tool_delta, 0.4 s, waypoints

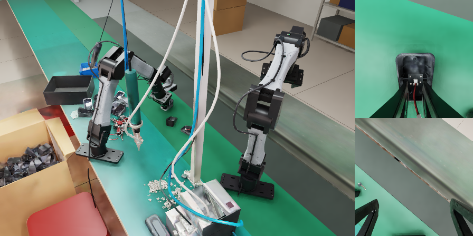R 392 553 941, 15 87 48, 95 1 -31, 98. L -61 857 1227, 25 92 31, 77 0 -63, 22. Camera 882, 0 61 79, 100 0 0

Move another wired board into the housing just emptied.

R500500500 L499502502499500500501
